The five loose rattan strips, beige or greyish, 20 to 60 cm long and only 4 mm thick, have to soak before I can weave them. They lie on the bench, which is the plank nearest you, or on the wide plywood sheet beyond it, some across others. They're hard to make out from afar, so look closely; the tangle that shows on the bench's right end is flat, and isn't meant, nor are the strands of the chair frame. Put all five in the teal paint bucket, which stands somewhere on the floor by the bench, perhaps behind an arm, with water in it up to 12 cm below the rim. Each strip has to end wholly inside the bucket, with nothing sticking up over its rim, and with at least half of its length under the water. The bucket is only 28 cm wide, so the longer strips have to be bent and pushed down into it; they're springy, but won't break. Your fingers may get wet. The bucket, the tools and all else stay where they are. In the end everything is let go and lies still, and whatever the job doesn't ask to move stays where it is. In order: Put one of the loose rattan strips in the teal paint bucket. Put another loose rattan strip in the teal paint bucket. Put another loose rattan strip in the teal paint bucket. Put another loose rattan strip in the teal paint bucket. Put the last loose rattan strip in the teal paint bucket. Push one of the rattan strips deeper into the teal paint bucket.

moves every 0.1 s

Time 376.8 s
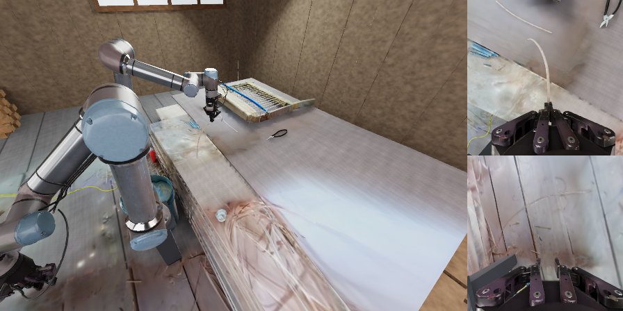C541 R345686297503600502405503468032 L464663522494600499584505445003

L479502366501509502497
L464503359502510503497
L468503387502508502497
L454505378502509502497
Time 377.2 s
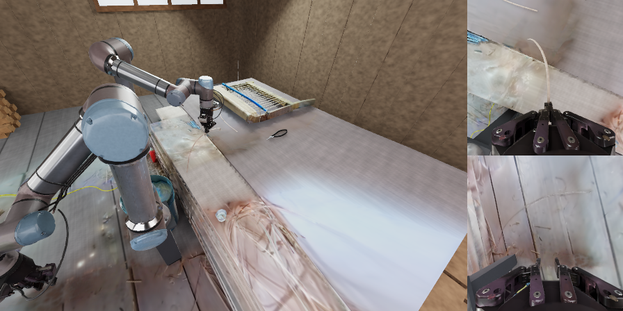C541 R345686297503600502405503468032 L458663491492600501579507439003

L440507375503510502497
L449506402502508502497
L435508397503509501497
L422510399504510501497
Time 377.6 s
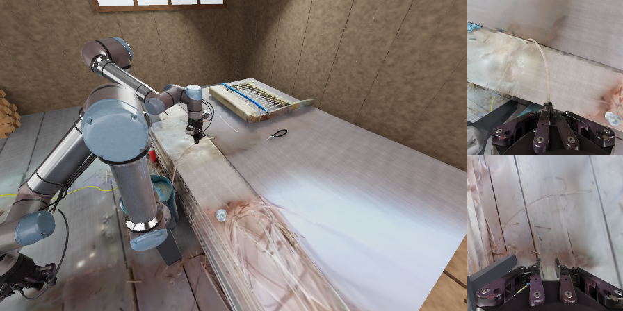C541 R345686297503600502405503468032 L445665464491600504574509434003

L435509421503508501497
L423511421503509501497
L414513427504510501497
L403515429504511500497
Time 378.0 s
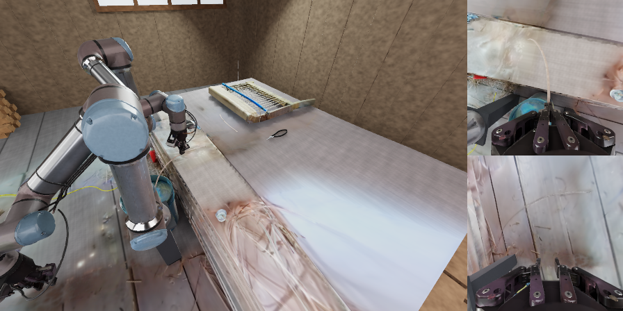C541 R345686297503600502405503468032 L427667444491599507569512429003

L395518434505512500497
L393519445505512499497
L396521456505512498497
L402521468504511498497
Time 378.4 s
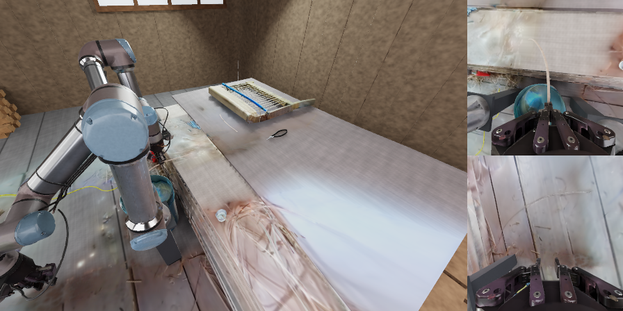C541 R345686297503600502405503468032 L401672429492599512562514423003

L411521479504510498497
L420520487504510498497
L431518493503509498497
L441517497503508498497
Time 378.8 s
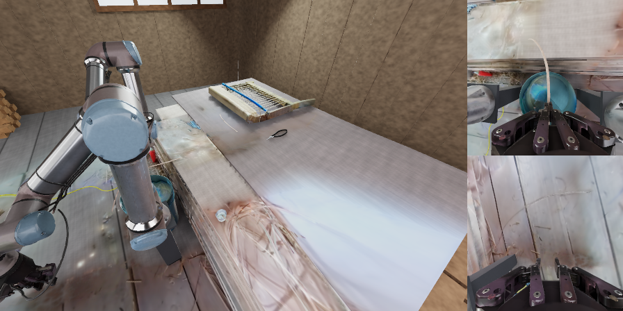C541 R345686297503600502405503468032 L381676425495599516555516418003

L452514500502506498497
L463512502502505498497
L474509502501503498497
L484506502
